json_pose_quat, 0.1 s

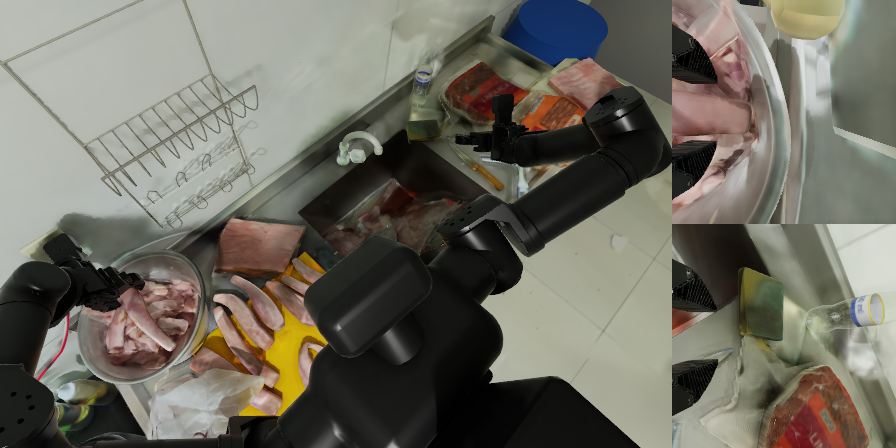R 276 -725 143, 64 -34 -69, -54 -84 -8, 42. L 548 328 168, 26 2 -97, 3 -100 -1, 52. Camera 7 115 1033, 33 -31 -89, -69 -72 0
{"right": {"position": [0.276, -0.725, 0.143], "rotation": [0.076, 0.877, -0.272, 0.388], "gripper": 0.042}, "left": {"position": [0.548, 0.328, 0.168], "rotation": [0.006, -0.991, -0.015, -0.131], "gripper": 0.052}}

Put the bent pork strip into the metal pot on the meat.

{"right": {"position": [0.275, -0.725, 0.143]}, "left": {"position": [0.544, 0.321, 0.204], "rotation": [0.003, -0.990, -0.011, -0.143], "gripper": 0.064}}
